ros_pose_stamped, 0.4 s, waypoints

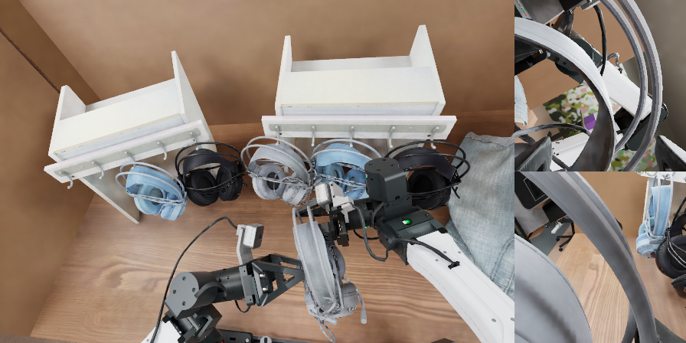R 230 21 291, -13 98 -15, 99 13 -3, 38. L 121 13 343, 16 -95 26, -43 17 89, 66. Camera -9 -15 859, 53 20 -82, 11 -98 -17
right_pose: {position: {x: 0.2300, y: 0.0206, z: 0.2912}, orientation: {x: -0.509, y: -0.562, z: -0.422, w: 0.497}}
right_gripper: {position: 0.0382}
left_pose: {position: {x: 0.1210, y: 0.0134, z: 0.3425}, orientation: {x: 0.604, y: -0.070, z: 0.225, w: 0.762}}
left_gripper: {position: 0.0659}

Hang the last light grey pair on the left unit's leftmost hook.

right_pose: {position: {x: 0.2302, y: 0.0207, z: 0.2915}, orientation: {x: -0.511, y: -0.562, z: -0.423, w: 0.494}}
right_gripper: {position: 0.0000}
left_pose: {position: {x: 0.1334, y: -0.0109, z: 0.3685}, orientation: {x: 0.590, y: -0.064, z: 0.254, w: 0.764}}
left_gripper: {position: 0.0668}
